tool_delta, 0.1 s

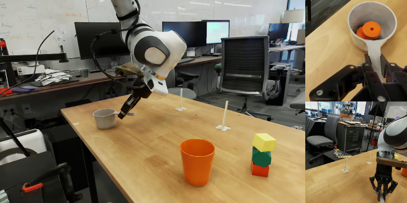R -129 259 687, -63 77 14, 22 0 98, 20. Camera 313, -2 30 95, 100 5 0

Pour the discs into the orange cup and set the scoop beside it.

R515498481500499499481
